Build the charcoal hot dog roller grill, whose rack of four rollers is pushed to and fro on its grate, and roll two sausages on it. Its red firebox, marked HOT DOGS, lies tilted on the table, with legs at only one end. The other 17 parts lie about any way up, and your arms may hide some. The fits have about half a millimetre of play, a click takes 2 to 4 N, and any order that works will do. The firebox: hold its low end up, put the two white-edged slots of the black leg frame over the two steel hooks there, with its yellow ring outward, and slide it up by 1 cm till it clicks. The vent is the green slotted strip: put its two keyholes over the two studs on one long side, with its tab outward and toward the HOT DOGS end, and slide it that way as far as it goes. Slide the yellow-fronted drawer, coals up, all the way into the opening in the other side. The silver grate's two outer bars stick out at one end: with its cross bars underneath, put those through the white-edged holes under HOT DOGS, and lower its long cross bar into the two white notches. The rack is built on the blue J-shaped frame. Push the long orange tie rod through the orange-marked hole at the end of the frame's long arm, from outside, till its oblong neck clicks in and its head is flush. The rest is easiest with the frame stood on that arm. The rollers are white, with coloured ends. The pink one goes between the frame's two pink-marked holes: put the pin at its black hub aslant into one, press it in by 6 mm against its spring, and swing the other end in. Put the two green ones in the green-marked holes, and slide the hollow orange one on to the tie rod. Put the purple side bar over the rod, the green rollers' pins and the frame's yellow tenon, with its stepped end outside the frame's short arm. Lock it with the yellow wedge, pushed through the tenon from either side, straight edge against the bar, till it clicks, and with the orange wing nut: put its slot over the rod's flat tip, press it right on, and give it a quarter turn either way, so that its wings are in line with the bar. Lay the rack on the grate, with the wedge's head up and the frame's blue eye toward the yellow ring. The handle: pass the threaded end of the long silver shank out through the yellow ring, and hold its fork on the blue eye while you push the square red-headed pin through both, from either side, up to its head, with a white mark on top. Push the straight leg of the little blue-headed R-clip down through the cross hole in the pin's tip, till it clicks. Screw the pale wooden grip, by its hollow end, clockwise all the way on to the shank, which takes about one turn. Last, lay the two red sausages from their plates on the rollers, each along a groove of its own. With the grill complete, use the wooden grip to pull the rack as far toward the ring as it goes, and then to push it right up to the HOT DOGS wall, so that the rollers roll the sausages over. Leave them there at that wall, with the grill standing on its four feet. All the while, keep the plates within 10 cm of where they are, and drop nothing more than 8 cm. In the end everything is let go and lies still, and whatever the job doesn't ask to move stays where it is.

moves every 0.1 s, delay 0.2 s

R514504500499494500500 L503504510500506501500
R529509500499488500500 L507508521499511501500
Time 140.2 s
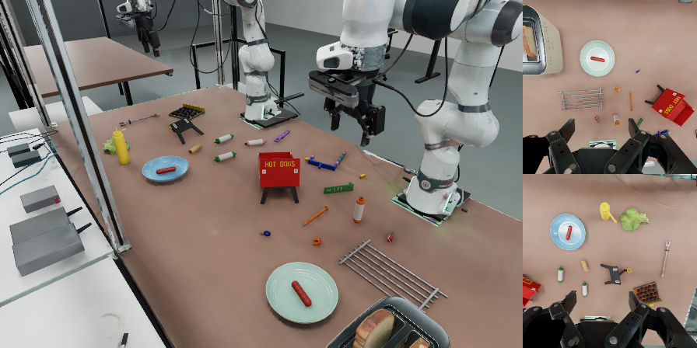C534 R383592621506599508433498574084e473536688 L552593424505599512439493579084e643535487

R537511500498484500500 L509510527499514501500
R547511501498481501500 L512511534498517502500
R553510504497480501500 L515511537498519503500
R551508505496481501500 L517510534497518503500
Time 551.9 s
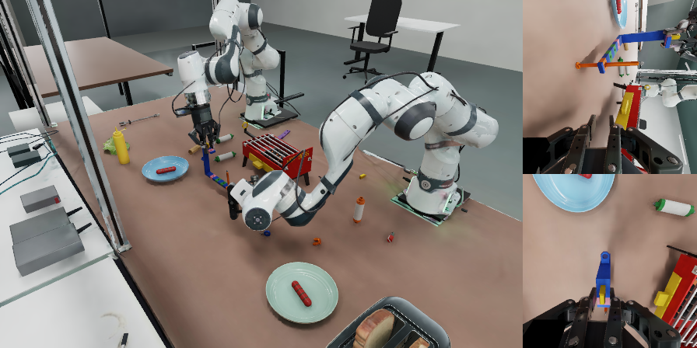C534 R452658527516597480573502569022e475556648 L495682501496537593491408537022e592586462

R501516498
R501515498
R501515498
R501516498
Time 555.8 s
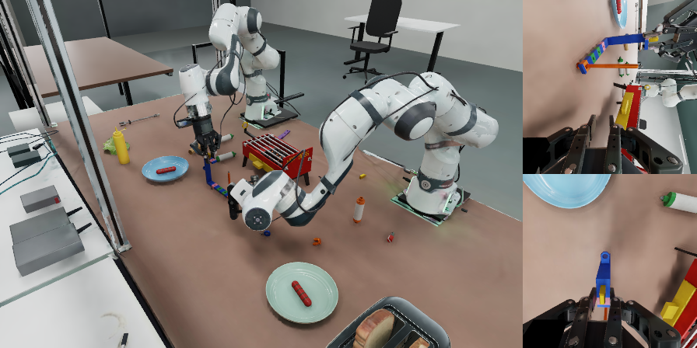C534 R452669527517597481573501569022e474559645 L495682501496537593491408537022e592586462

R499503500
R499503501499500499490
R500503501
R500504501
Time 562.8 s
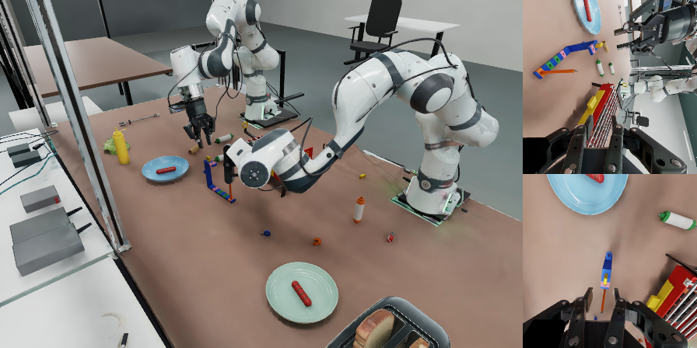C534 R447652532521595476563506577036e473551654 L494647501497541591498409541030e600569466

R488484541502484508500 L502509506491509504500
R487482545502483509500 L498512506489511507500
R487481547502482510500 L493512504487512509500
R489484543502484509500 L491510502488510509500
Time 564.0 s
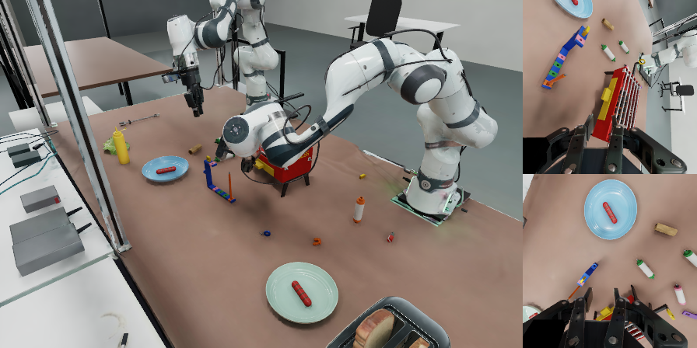C534 R439633559516597481515517597036e480537677 L495652505512567573533428561030e598566474

R491489547503484509500 L485508496489512508500
R491488550503483508500 L483507497489513509500
R491488553503481509500 L481507497488514510500
R491490548503484508500 L482507497490512508500
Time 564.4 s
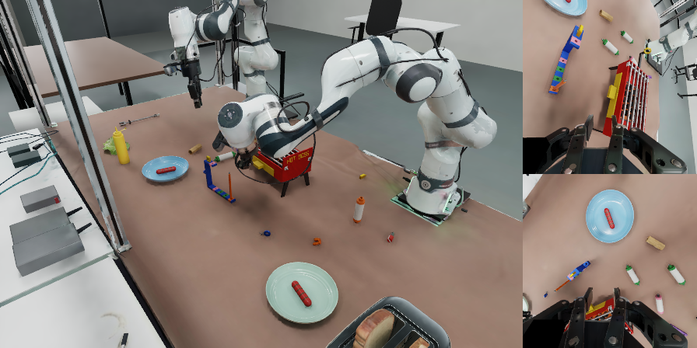C534 R438628570514597483497518598036e483534685 L494653505515575564547438562030e597566477

R492490551503483508500 L481506497489512508500
R493490554503482508500 L480505497488514509500
R493492549503484508500 L480505497490512508500
R493492552503483508500 L479504498490513508500
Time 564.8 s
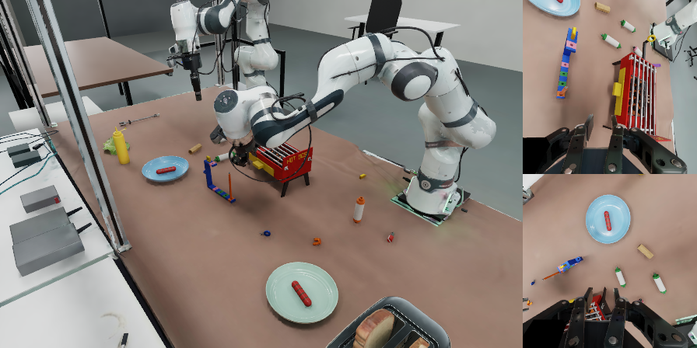C534 R437624580513598485478517596036e487533692 L492654505516583554560449561030e596566480

R494492555503482508500 L478503497489514509500
R495494549503484507500 L479504497490512507500
R495494552503483507500 L477502498489513508500
R496494555503482508500 L476501498489514508500
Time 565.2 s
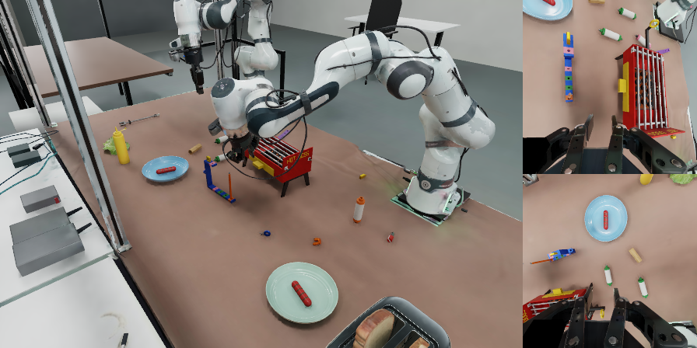C534 R436622592511599488460515590036e492532701 L489653505515589543572460556030e595566483

R496496549503484507500 L477501498490512507500
R497496552503483507500 L476499499490513507500
R498496555504481508500 L475498499488514508500
R497498548504484507500 L476499499490512507500
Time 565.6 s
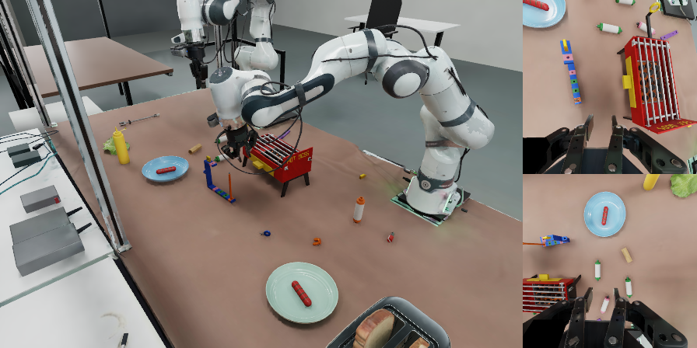C534 R436620603509599490444513581036e497532709 L486652505514594532582471549030e594567487

R499498551504483507500 L475497500489513508500
R500499553504482507500 L474495501488515508500
R499500546503485506500 L476496500490512507500
R500501547503484506500 L475494501490513507500
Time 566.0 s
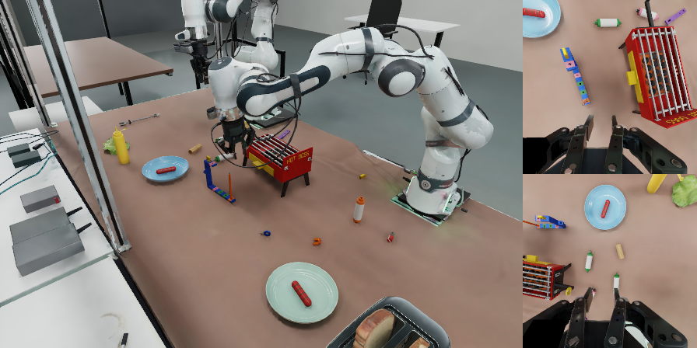C534 R437619615507600494429509570036e501533717 L482650505510597521590482539030e593567490

R501501549503483506500 L474492501489514507500
R501502548504483506500 L474496501489514507500
R502502546503484505500 L474500503489513507500
R501502538503487505500 L477514503491510505500
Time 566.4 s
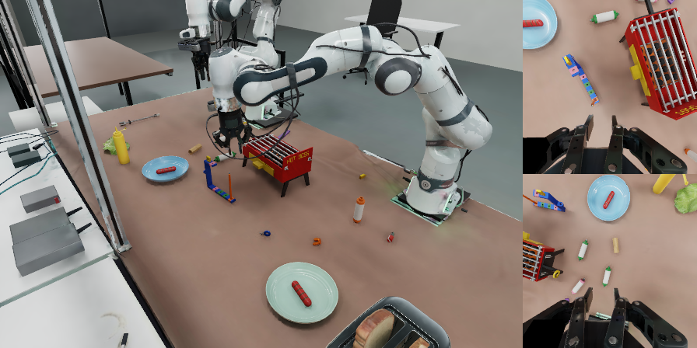C534 R438619626505600497418506556036e506535725 L478647506506599510596492527030e593567493

R500502532502490505500 L480525502493507504500
R499502523502494504500 L484524500495504502500
R497501516502496504500 L487526498497502501500
R496501512502498503500 L490525497
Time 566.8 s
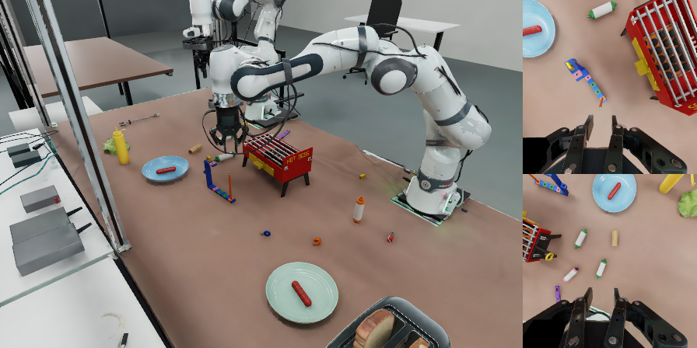C534 R440619634503600498411504545036e509538731 L474649507502600502599498517030e592569496

R495500510502499503500 L491522497
R495500509502500503500 L493520498
R495500509502500503500 L494518498
R495500509502500503500 L495516499
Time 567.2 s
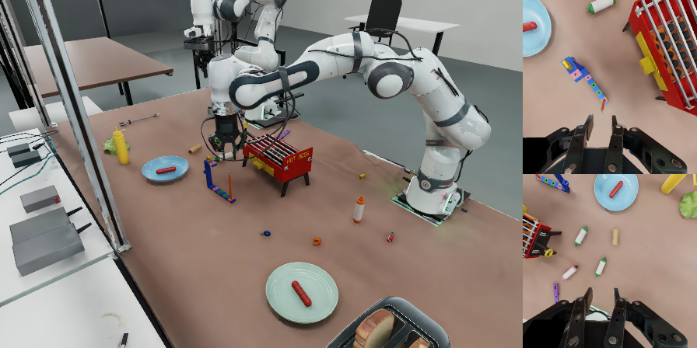C534 R440620635503600498410504543036e510539733 L472655507501600502599498516030e590571496

R495500509502500503500 L496515498
R495500509502500503500 L496515498
R495500509502500503500 L497515498
R496499508 L497513498
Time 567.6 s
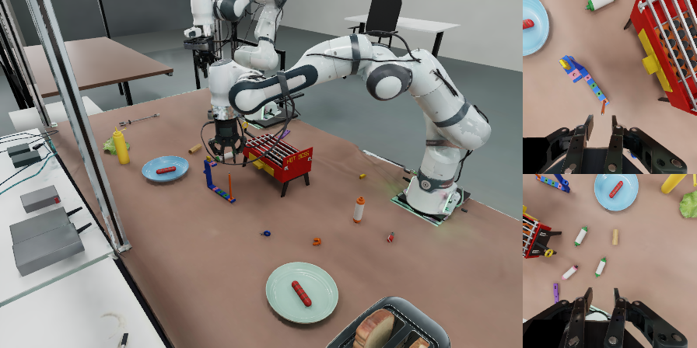C534 R440620636503600499410503543036e510539733 L472659507501600502599498516030e589572496

R498499505 L496510498
R500499503 L496507498
R501499502 L496505498
L496505498
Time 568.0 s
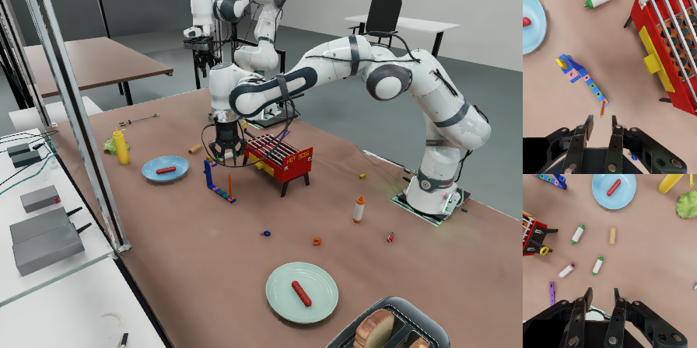C534 R439620637501600500409501542036e510539734 L472661507501600502599498515030e589573496

L496505498
L496505498
L496505498
L496505498
L496504500
L497502500
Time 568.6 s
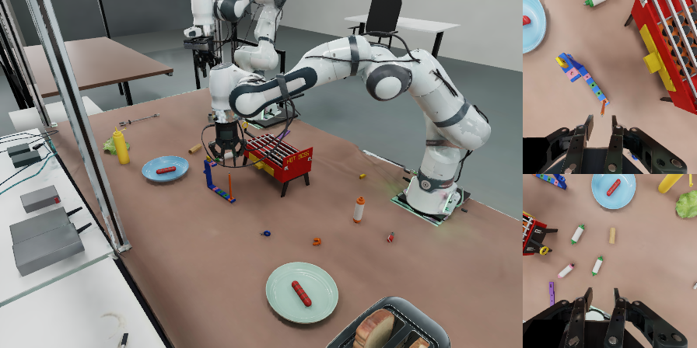C534 R439620638501600500409501542036e510539734 L472661507501600501599499515030e589573496

L497500500
L497499500
L497499500
L497499500
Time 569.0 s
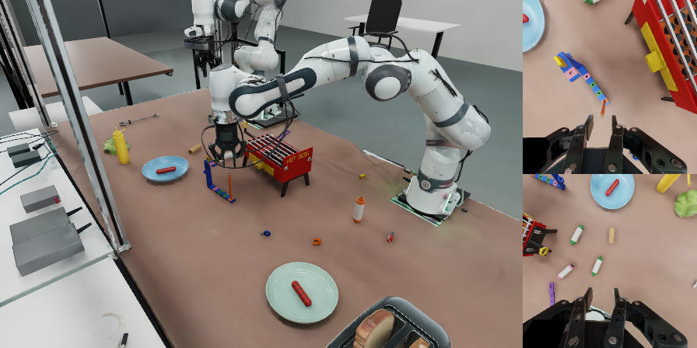C534 R439620638501600500410500543036e510539735 L472662506501600500599499515030e589573497

L497499500
L497499500
L497499500
L497499501
L498500501
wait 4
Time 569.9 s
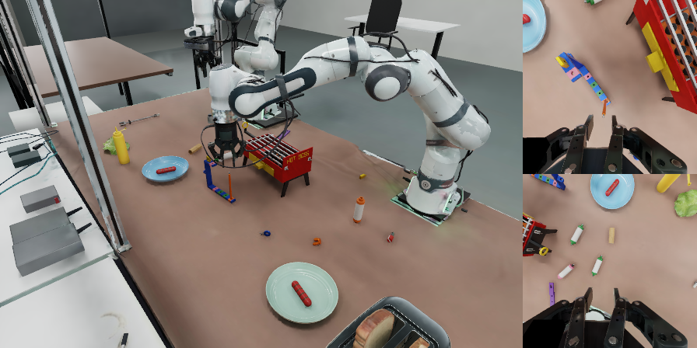C534 R439620638501600500410500543036e510539735 L471662507501600500599499515030e589573497

hold
L500507500
L500514499
L500513499
L500516499
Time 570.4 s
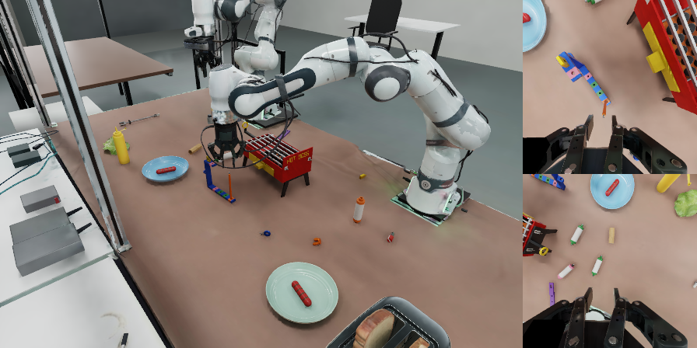C534 R439620638501600500410500543036e510539735 L471663507501600500599499516030e588574497

L500515500
L500513500
L501512500
L501510499
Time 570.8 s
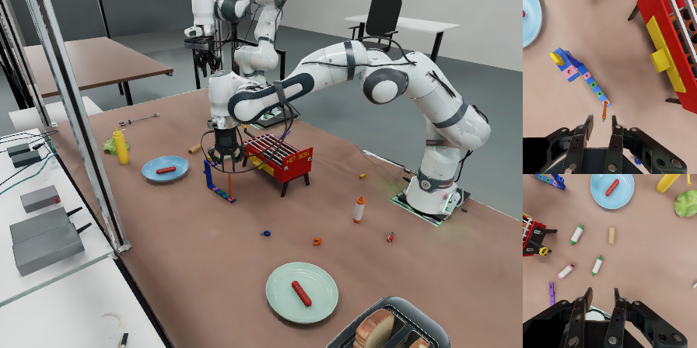C534 R439620638501600500410500543036e510539735 L471668506501600500599499516030e587576497

L502510499
L502509499
L503509500
L503507500
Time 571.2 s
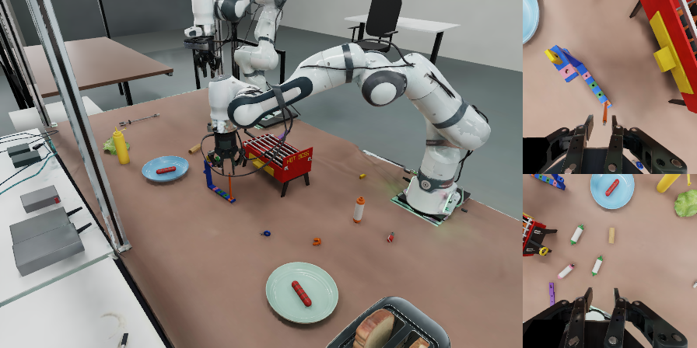C534 R439620638501600500410500543036e510539735 L470671506501600500599499516030e587577497

L503506500
L504503500
L504502500
L504501500
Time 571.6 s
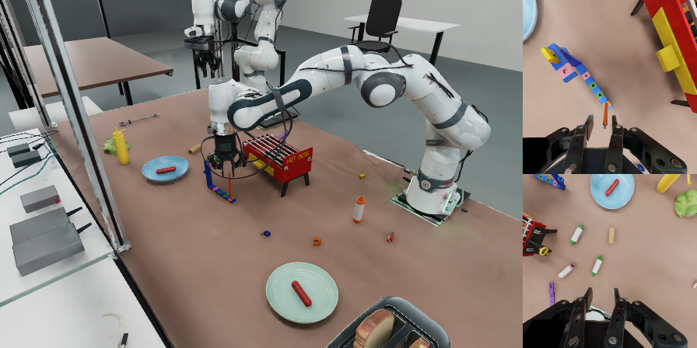C534 R439620638501600500410500543036e510539735 L470673506501600500599499516030e586578496

L504501500
L504501500
L504501500
L504500499
L504499499
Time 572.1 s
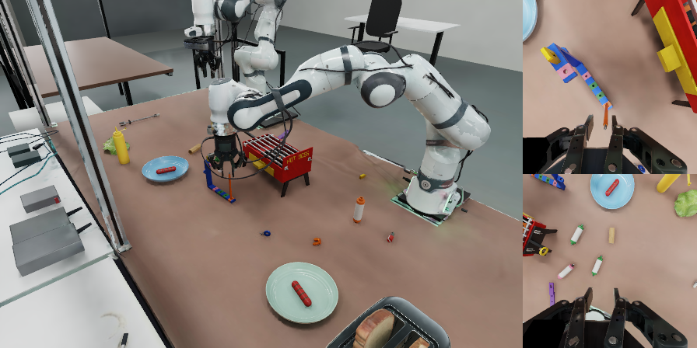C534 R439620638501600500410500543036e510539735 L470673506501600500599499516030e586578496

L504498499
L504497499
L504497499
L504497499
L504497499
L504497499
L504497499
L503497499
L503497499
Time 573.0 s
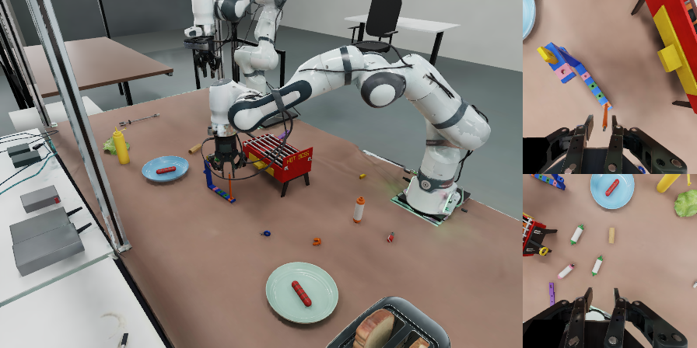C534 R439620638501600500410500543036e510539735 L470674506501600500599499516030e586578496

L502498499
hold
hold
hold
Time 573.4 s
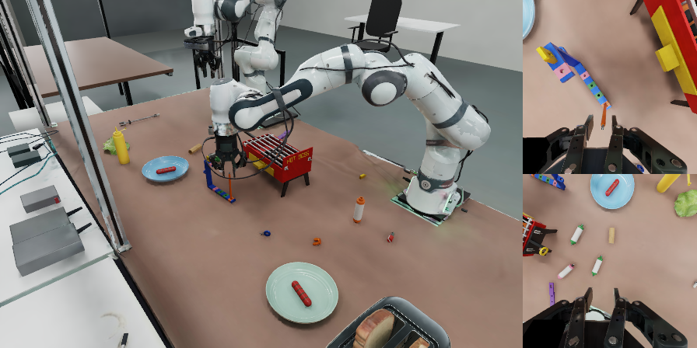C534 R439620638501600500410500543036e510539735 L471673506501600500599499516030e587577496

L500500500500500501470
L500499500500500501470
L500499500500500500472
L501499499500500500487
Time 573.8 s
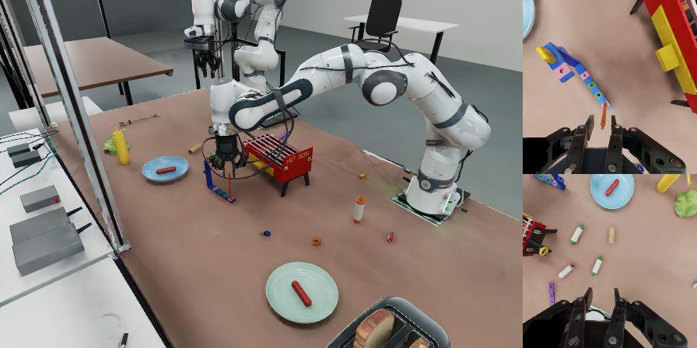C534 R439620638501600500410500543036e510539735 L471673506500600500599500516021e587577496

L500499499500500500493
L500499499500500500493
L500499499500500500493
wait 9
L501500501501493500493
L501500501501486500493
L501500501501481500493
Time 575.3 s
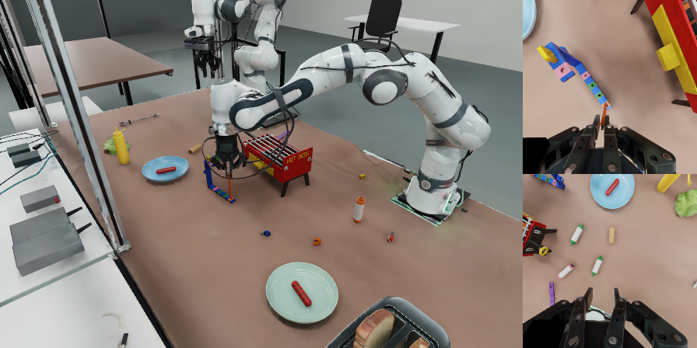C534 R439620638501600500410500543036e510539735 L471673506500600500599500516008e587576496

L500500501501478500493
L500500501501477500493
L500500502501477500493
L500500505501477500493
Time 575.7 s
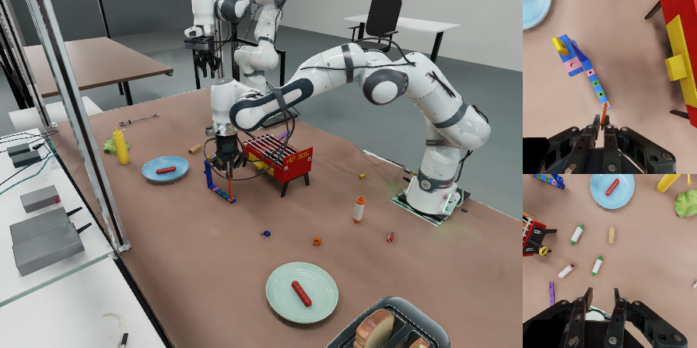C534 R439620638501600500410500543036e510539735 L471673505500600499594500534008e587576496

L500500506502477500493
L500499507502477500493
L500499507502477500493
L500499507502477500493
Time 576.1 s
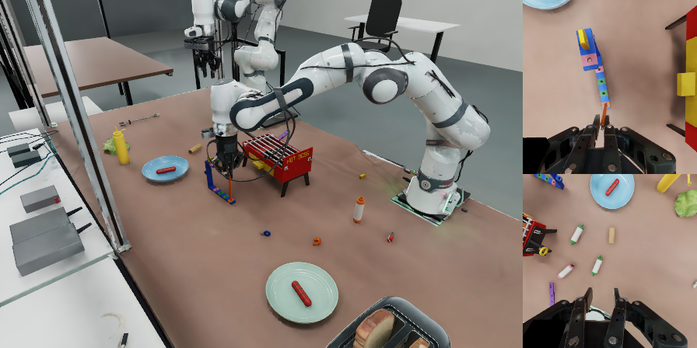C534 R439620638501600500410500543036e510539735 L471673504500600498583501555008e587576497

L500499507502477500493
L500499507502479500493
L500499507502482500493
L500499507502487500493
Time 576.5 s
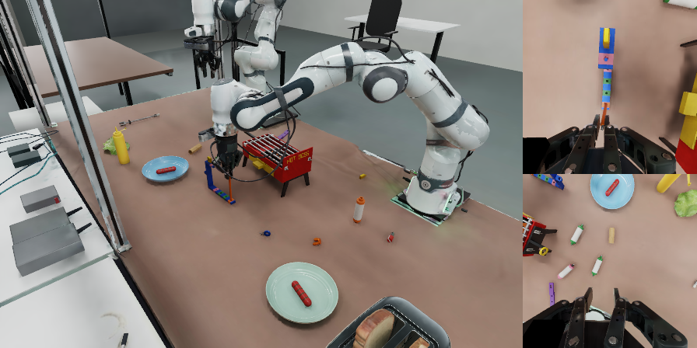C534 R439620638501600500410500543036e510539735 L471673504500600498568501573008e587576498

L500499507502492500493
L500499507502496499493
L501499507502498499493
L501499507
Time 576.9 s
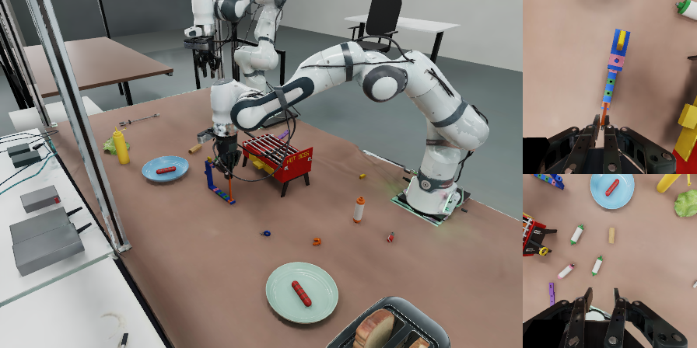C534 R439620638501600500410500543036e510539735 L471673504500600498558502581008e587576499

L501499508
L501499508
L501499508
L501499508
L501499508
L500499507
L499499505
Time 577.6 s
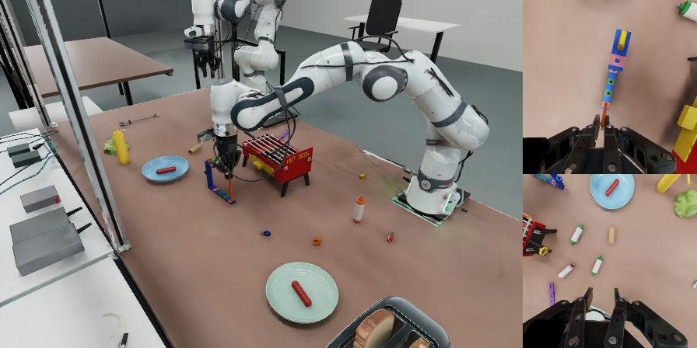C534 R439620638501600500410500543036e510539735 L471673505500600498557501582008e587576499

L498499503
L498499501
L498499501
L498499501
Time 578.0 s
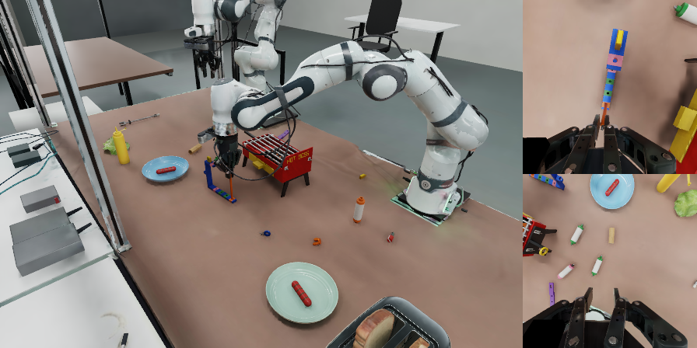C534 R439620638501600500410500543036e510539735 L472673506501600499557500582008e587576500

L498499501
L498499501
L498499500
L498499500
L497500500
L498500500
L498500500
L498501500
L498501500
L498501500
L498501500
L498501500
L498501500
L498501500
L498502500
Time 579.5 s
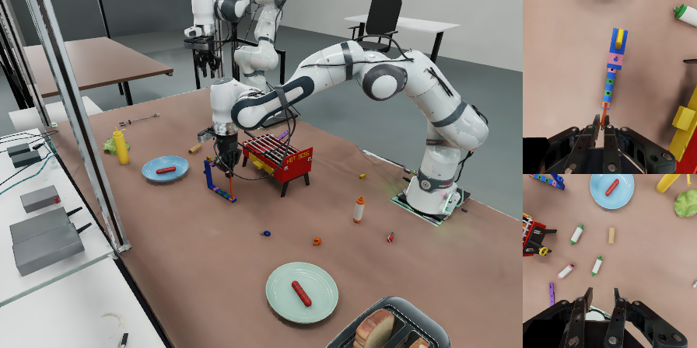C534 R439620638501600500410500543036e510539735 L472673506501600499557500582008e587576500

L498502500
L498502500
L498503500501500501519
L498503500501500501519
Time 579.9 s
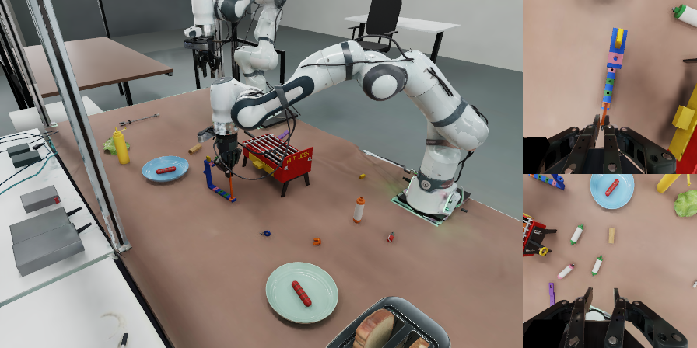C534 R439620638501600500410500543036e510539735 L471672506501600500557500582008e587576500

L499503500501500501519
L498503499500500501508
L498503499
L498503499
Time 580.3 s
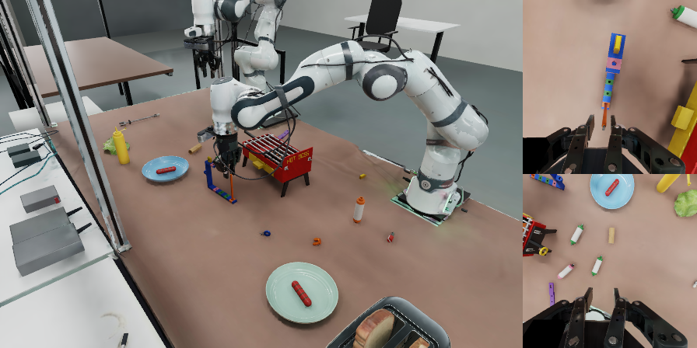C534 R439620638501600500410500543036e510539735 L471672506501600500557499582027e587576500

L498503499
L498503499
L498503499
L499503499
L500503499
L500503499
L501503499
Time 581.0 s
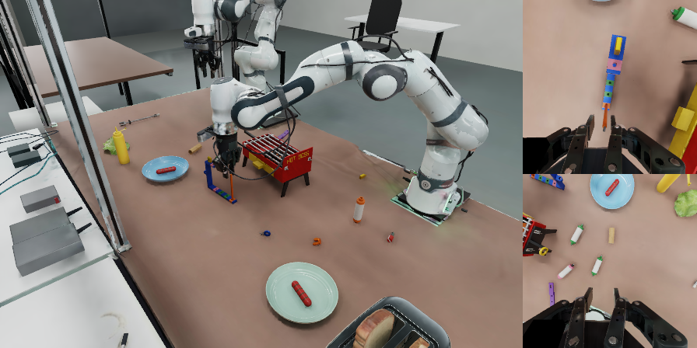C534 R439620638501600500410500543036e510539735 L471672506500600500557500582027e587576500

L501502499
L501502499
L501502499
L501502499
L501502499
L501502498
L501502498
L501501498
L501500499
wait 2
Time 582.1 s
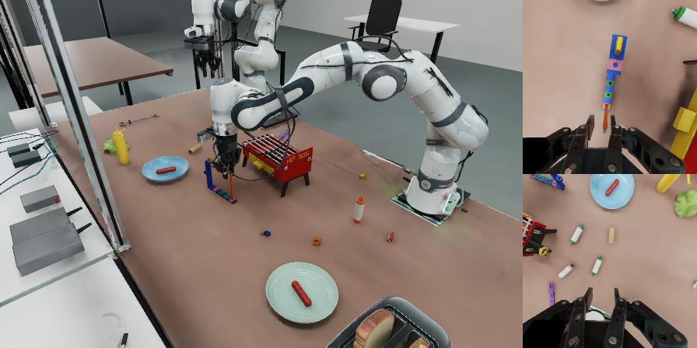C534 R439620638501600500410500543036e510539735 L471673506500600500557500582027e587576500

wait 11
L502488500
L504476501
L511462504
L519452506
L535446510
L548444512
L561447514500499497500
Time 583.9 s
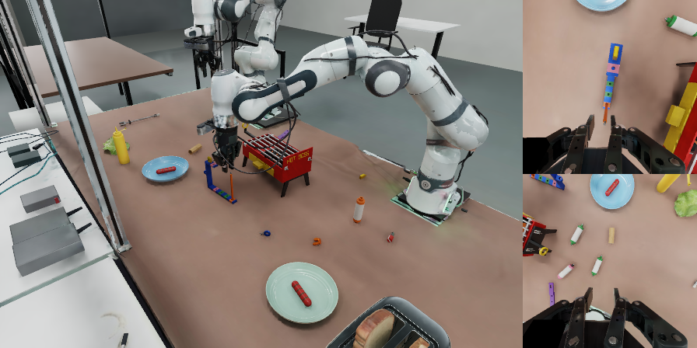C534 R439620638501600500410500543036e510539735 L471664507498600500558501582027e590571500

L570450514500498497500
L569457512499496497500
L564462509499493498500
L544469505497489500500
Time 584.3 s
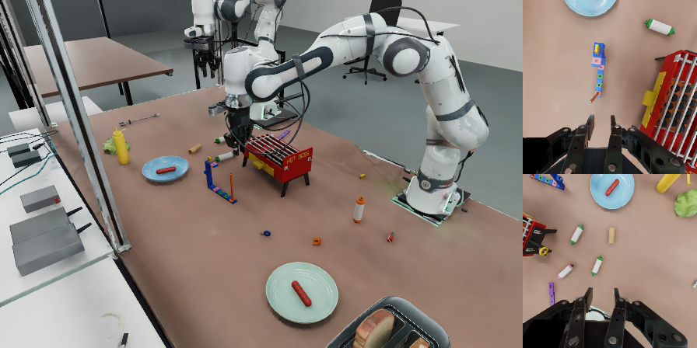C534 R439620638501600500410500543036e510539735 L484649511498600499559501581027e601557501

L526474503495485502500
L502479500492481504500
L485482500490478505500
L475482499489476507500
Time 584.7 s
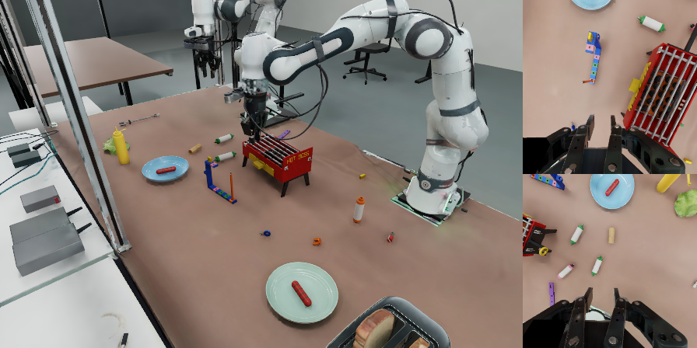C534 R439620638501600500410500543036e510539735 L495639513498600496551505586027e613547502

L468480499489475508500
L464478499490475509500
L463477500490476509500
L462477500490476510500
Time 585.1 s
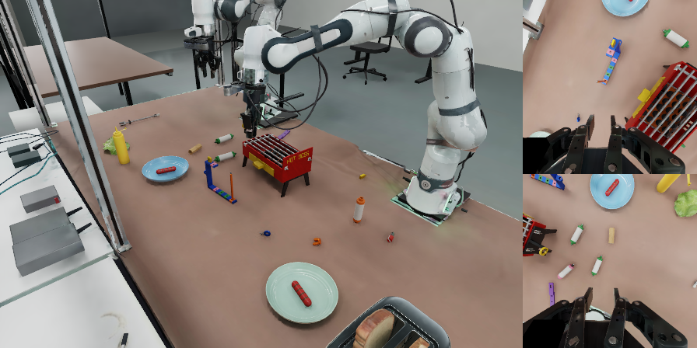C534 R439620638501600500410500543036e510539735 L491634512492598484530518594027e614547504

L463477501490476511500
L464476502491476513500
L466476503491476513500
L471482502492477514500
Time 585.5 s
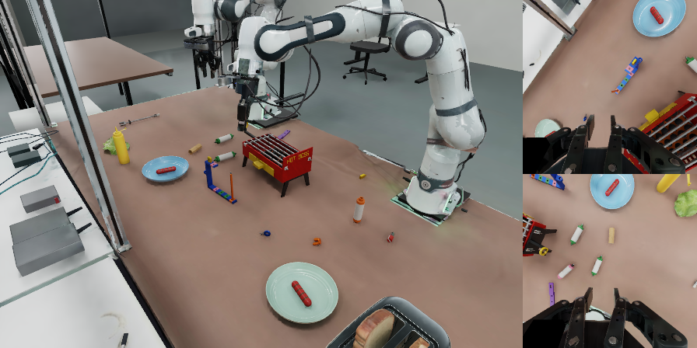C534 R439620638501600500410500543036e510539735 L483627512486595473506529596027e610550508

L475487501492477515500
L482500498492478517500
L487509496493479518500
L494519496495480520500
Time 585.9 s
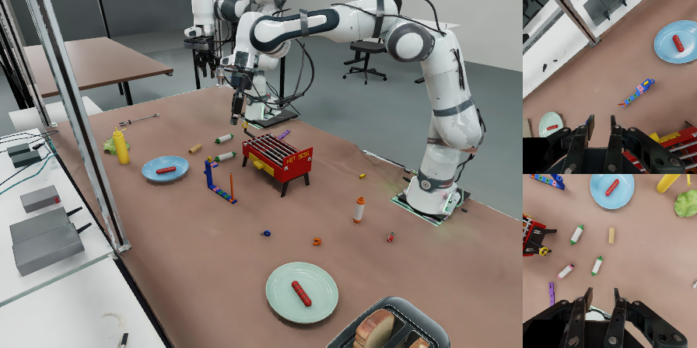C534 R439620638501600500410500543036e510539735 L476623512480590461480535592027e607553511

L501527495497481520500
L510531495499482520500
L518531496501484520500
L526530498504485520500
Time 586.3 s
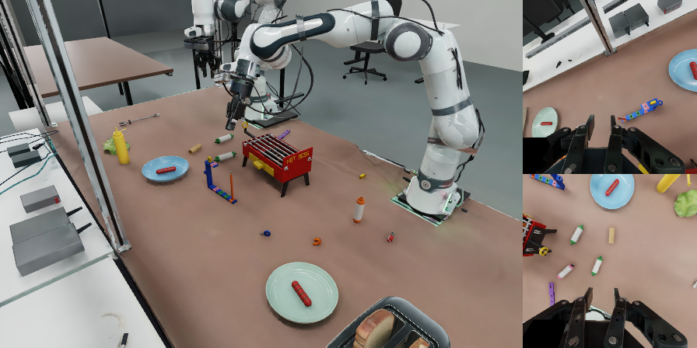C534 R439620638501600500410500543036e510539735 L473629511471583452457533584026e608553514

L531529500506486520500
L536529502508487518500
L538528503509489516500
L532528503509491512500
